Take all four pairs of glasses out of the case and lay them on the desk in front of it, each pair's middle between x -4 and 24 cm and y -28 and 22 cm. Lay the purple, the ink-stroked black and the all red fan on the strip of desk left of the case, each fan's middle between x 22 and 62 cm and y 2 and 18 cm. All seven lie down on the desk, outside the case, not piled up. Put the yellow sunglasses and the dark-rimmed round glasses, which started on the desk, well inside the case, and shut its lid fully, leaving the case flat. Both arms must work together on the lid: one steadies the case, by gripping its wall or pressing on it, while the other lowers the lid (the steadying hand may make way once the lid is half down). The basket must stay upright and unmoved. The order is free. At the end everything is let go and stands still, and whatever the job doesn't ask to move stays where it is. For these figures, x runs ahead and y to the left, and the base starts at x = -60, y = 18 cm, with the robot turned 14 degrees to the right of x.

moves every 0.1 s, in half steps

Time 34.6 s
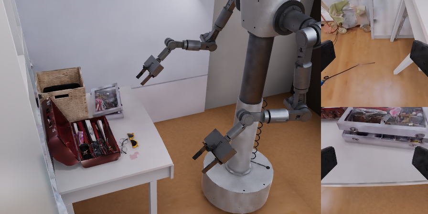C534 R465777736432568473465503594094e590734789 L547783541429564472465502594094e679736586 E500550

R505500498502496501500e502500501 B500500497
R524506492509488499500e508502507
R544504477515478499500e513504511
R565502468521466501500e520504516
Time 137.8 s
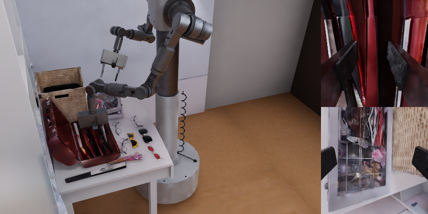C534 R413773737472585455411459480094e481735828 L403811629496600498406496465035e479717606 E500550

L492494529498498506500
L496498515
L494500515499500504500e497498497
L493498525498500506500e499500502
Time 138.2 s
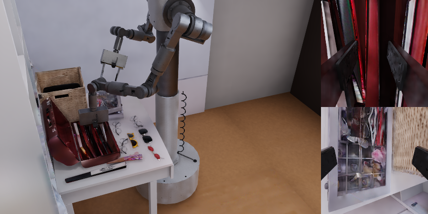C534 R413773737472585455411459480094e481735828 L402811634493600497407493464035e479718608 E500550

L492498527498500506500
L492500527498500506500
L492500527498500506500
L495500519
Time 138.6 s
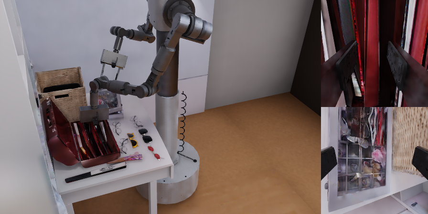C534 R413773737472585455411459480094e481735828 L400810639489599495407488464035e480718611 E500550

L495500517499500504500
L494498521498500506500
L494500521
L495500517497500503500
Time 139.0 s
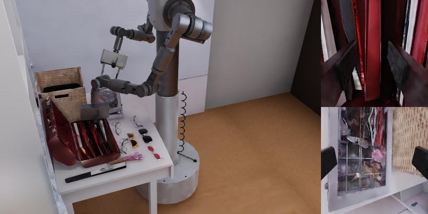C534 R413773737472585455411459480094e481735828 L399810643486599494408485464035e480719614 E500550

L495498517
L494498515499500504500
L497500512e511508520
L499500512499500502500e510508522
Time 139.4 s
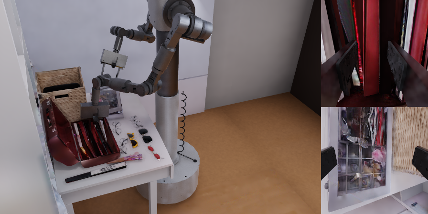C534 R413773737472585455411459480094e481735828 L398810646484598493408482465035e480719617 E500550

L496500513
L497500510499500502500
L498502506
L496504505
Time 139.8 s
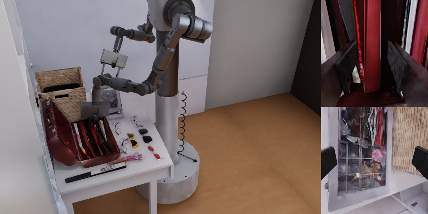C534 R413773737472585455411459480094e481735828 L398810648483598493408482464035e481720619 E500550

L496504507499498502500
L498504506
L498504506
L498504506499500502500
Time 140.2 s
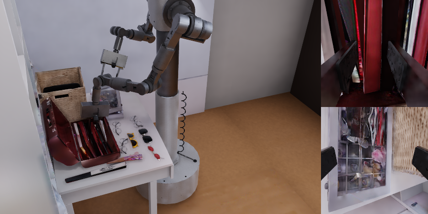C534 R413773737472585455411459480094e481735828 L397811649482598492409481464035e480719620 E500550

L498504506
L498504506
L496504505
L496504505499500502500
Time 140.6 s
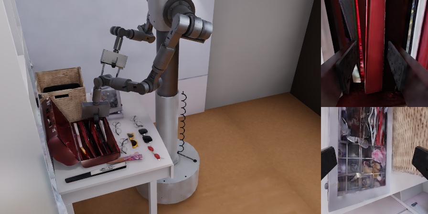C534 R413773737472585455411459480094e481735828 L397812650482598492409480464035e481719621 E500550

L498504506e507504512
L498506506
L499504504
hold
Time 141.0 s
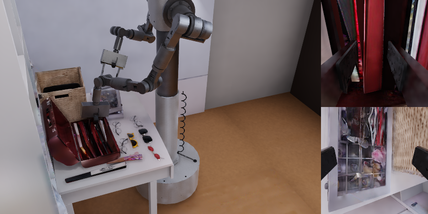C534 R413773737472585455411459480094e481735828 L396813651481598492409479464035e481719623 E500550

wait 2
L500502500
L498504499
L496506499
L496504499
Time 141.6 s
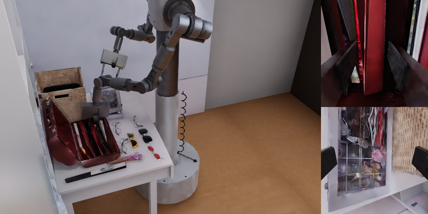C534 R413773737472585455411459480094e481735828 L396814651481598492409479464035e480719623 E500550

L500500500
L500500500
hold
L500498500
hold
L504500501
L506504502
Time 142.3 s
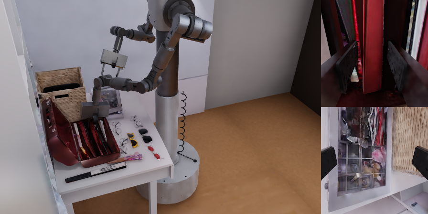C534 R413773737472585455411459480094e481735828 L396813651481598492409479464035e480719623 E500550

L506508502
L506504502
L505498504
L508498502
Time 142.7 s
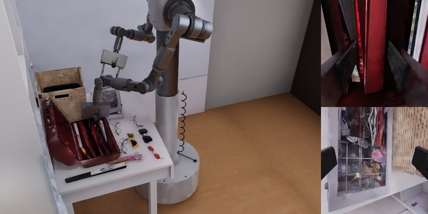C534 R413773737472585455411459480094e481735828 L396814651480598492409478464035e481720623 E500550

L508502502
L506504502
L506502502
L508500502
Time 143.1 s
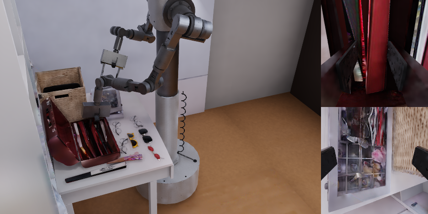C534 R413773737472585455411459480094e481735828 L398814652480598492409478464035e482720623 E500550

L508504502
L504506501e510506507
L504502501e512508508
L507498504
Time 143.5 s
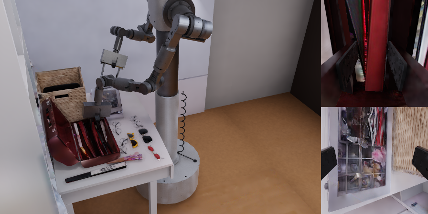C534 R413773737472585455411459480094e481735828 L398814652480598492409478464035e484721625 E500550

L510498503
L506500502
L500502500
L500506500
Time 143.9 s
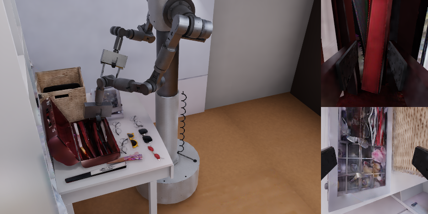C534 R413773737472585455411459480094e481735828 L400815652480598492409479464035e485722625 E500550

hold
hold
hold
hold
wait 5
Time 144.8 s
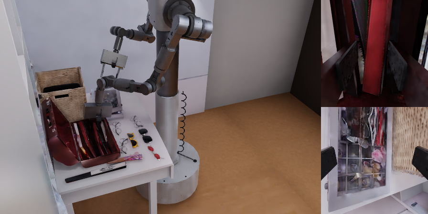C534 R413773737472585455411459480094e481735828 L400815652480598492409479464035e484721625 E500550

L501502502502502492500
L501502502504506487500
L499500502507506483500
L498500499508504479500
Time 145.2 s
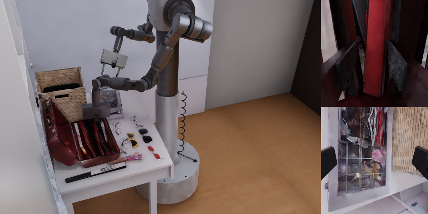C534 R413773737472585455411459480094e481735828 L400816652491599496406490467035e478717625 E500550

L496498499505502489479
L496498501501500498479e484488491
L500502500500500500488e492494491
L500500500500500500488
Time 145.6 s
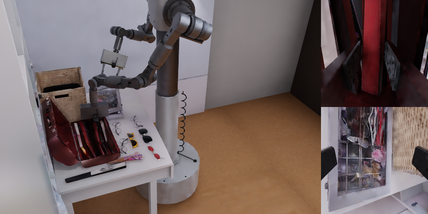C534 R413773737472585455411459480094e481735828 L399815653494600497406493467027e474714625 E500550

L500500500500500500488
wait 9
L500478500
L500454500
L502434499
